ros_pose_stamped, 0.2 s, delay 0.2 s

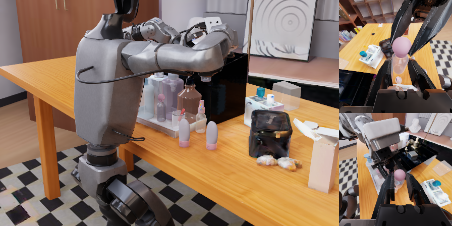R 276 -86 267, 41 82 -40, 90 -44 4, 23. L 281 -77 225, 20 -87 -46, -98 -19 -7, 29. Camera -593 -972 530, 59 73 -35, 78 -63 1
right_pose: {position: {x: 0.2758, y: -0.0855, z: 0.2671}, orientation: {x: -0.704, y: -0.454, z: -0.471, w: 0.276}}
right_gripper: {position: 0.0234}
left_pose: {position: {x: 0.2806, y: -0.0767, z: 0.2249}, orientation: {x: 0.647, y: -0.556, z: 0.421, w: 0.308}}
left_gripper: {position: 0.0295}

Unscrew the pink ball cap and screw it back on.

right_pose: {position: {x: 0.2841, y: -0.0876, z: 0.2698}, orientation: {x: -0.721, y: -0.425, z: -0.479, w: 0.266}}
right_gripper: {position: 0.0115}
left_pose: {position: {x: 0.2903, y: -0.0791, z: 0.2278}, orientation: {x: 0.670, y: -0.531, z: 0.433, w: 0.288}}
left_gripper: {position: 0.0178}
